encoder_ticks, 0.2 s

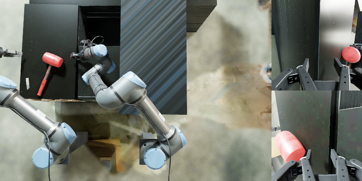R joints -51 -156 -78 -3 124 49, 625 229 42, 0 71 -70, -1 -70 -71, 47. L joints -41 -163 -45 -104 57 59, 654 622 26, 3 -79 -61, 2 -61 79, 62. Camera 277 -201 1653, 7 0 -100, 0 -100 0
1472,276,1162,2014,3455,2608,47,1576,194,1531,859,2695,2716,62

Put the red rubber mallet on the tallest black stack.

1472,282,1155,2017,3455,2609,47,1579,198,1525,856,2699,2718,62
